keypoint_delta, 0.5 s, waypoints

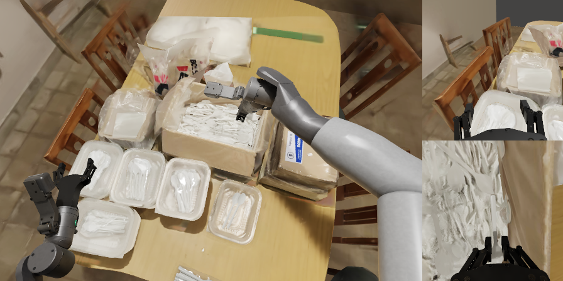R 101 689 422, -9 93 37, 29 -33 90, 15. L -387 626 207, -17 25 95, 98 -2 18, 72. Camera 803, 0 91 41, 100 0 0

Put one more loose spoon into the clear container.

R496535519498501496497506488
